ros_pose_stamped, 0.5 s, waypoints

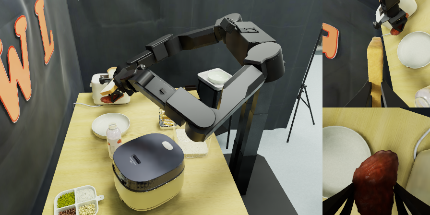R 636 -213 125, 44 12 -89, 28 -96 1, 60. L 575 47 356, 51 -73 -46, -56 12 -82, 10. Camera 498 1072 922, -9 -82 -56, -99 11 0
right_pose: {position: {x: 0.6364, y: -0.2134, z: 0.1247}, orientation: {x: -0.962, y: -0.140, z: -0.231, w: 0.030}}
right_gripper: {position: 0.0600}
left_pose: {position: {x: 0.5751, y: 0.0473, z: 0.3558}, orientation: {x: -0.415, y: 0.747, z: -0.517, w: 0.056}}
left_gripper: {position: 0.0100}

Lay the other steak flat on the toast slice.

right_pose: {position: {x: 0.6397, y: -0.2078, z: 0.1319}, orientation: {x: -0.960, y: -0.143, z: -0.238, w: 0.032}}
right_gripper: {position: 0.0532}
left_pose: {position: {x: 0.5803, y: 0.0361, z: 0.3406}, orientation: {x: -0.414, y: 0.747, z: -0.517, w: 0.053}}
left_gripper: {position: 0.0096}
